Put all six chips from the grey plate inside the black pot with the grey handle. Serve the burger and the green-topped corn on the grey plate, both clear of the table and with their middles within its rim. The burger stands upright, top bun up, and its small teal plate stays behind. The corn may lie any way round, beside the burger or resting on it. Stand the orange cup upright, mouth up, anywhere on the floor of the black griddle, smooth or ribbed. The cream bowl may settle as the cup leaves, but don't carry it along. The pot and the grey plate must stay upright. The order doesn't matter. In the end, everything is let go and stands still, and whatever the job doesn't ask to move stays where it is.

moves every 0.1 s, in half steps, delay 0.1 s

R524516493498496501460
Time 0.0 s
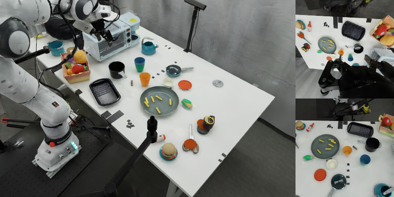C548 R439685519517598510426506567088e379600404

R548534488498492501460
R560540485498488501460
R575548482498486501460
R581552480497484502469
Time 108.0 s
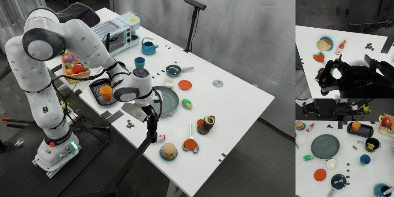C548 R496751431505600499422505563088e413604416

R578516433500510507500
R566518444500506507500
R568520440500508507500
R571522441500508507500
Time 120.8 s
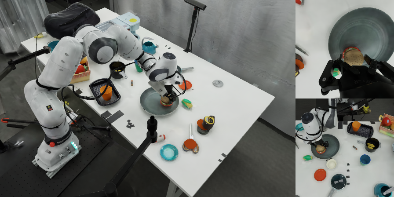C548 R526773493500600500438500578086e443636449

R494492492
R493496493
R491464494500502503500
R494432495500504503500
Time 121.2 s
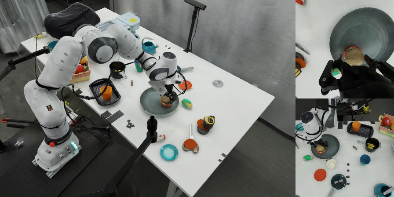C548 R526772492501600500438501579086e442634448

R504420495500520503500
R511422495500536503500
R520442493500548503488
R530462494500552503488
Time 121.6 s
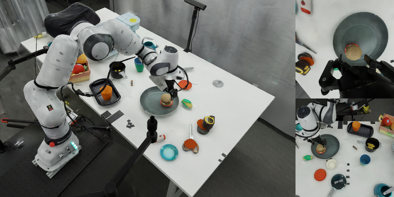C548 R528760491501600500450501586083e439631447

R540478499501556504491
R548488503502556503500
R556496507502556503500
R561506511502556503500
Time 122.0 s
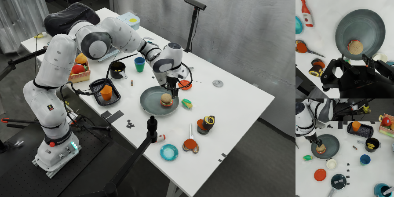C548 R533755489502600499472502596074e439630446

R564516511502556503500
R565520513502556503500
R568524513502556503500
R568524513502556503500
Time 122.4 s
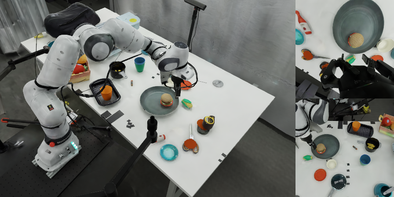C548 R541754487502600499504501600074e442634448

R568526513502556503500
R568530513502556503500
R565534513503556505500
R565540513503556505500
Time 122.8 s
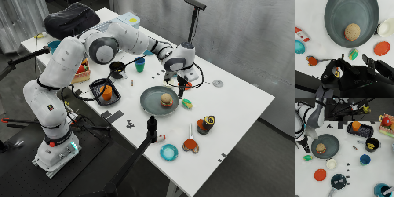C548 R549754487502600498529501596074e445640449

R551538513503540505500
R544542513505536504500
R536546514505534504500
R532546511505534504500
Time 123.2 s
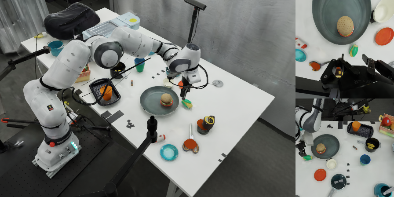C548 R555757487502600498550501587074e449647451

R525538512503524505500
R518538512503520505500
R514538512505520504500
R508540511505520504500
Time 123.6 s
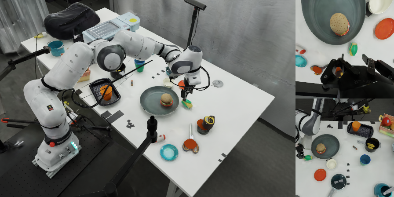C548 R558760487502600497562501579074e451652451

R507540510505520504500
R507540510505520504500
R508538511505518504500
R508532511505512504500
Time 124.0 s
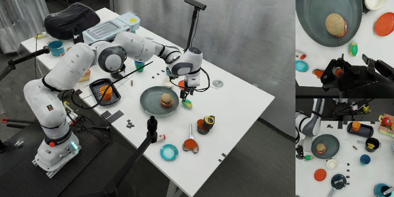C548 R558763487501600497568501573074e451654452

R508528511505506504500
R506524513505502504500
R505522511505502504500
R504522509505502504500
